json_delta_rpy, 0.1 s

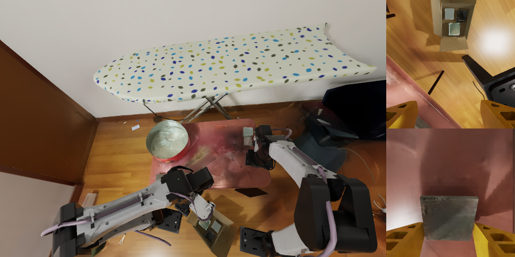R 307 -177 508, 2 1 -100, -4 -100 -1, 44. L 87 84 567, -11 -8 -99, -92 39 7, 56. Camera 59 2 1206, 49 19 -85, 20 -97 -11

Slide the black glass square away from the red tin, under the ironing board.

{"right": {"position": {"x": -0.2, "y": -0.5, "z": -0.3}, "grip": 0.04}, "left": {"grip": 0.59}}
